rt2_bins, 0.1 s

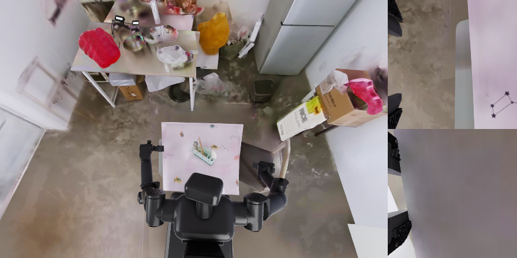R 331 -646 404, 9 -55 -83, 93 -24 26, 51. L 453 465 528, 24 20 -95, -96 -6 -26, 82. Camera 30 36 1889, 43 3 -90, 4 -100 -1

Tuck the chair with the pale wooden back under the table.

0 128 127 128 128 128 128 98 128 128 128 128 128 128 0
